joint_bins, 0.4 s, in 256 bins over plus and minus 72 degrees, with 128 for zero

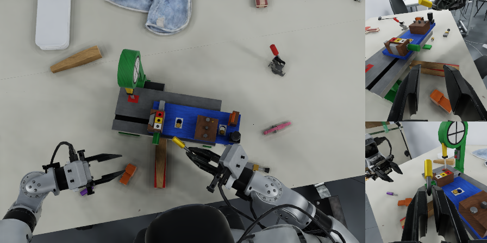R joints 9 -49 7 -56 55 19 4, 211 -41 150, 66 75 -9, 72 -66 -21, 5. L joints -77 84 -115 7 -78 -60 -57, 226 119 114, 8 -97 -22, -99 -4 -16, 27. Camera 81 8 926, 25 -5 -97, -21 -98 0

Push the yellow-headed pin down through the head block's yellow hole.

122 143 152 146 107 122 136 0 135 126 126 111 93 150 117 86
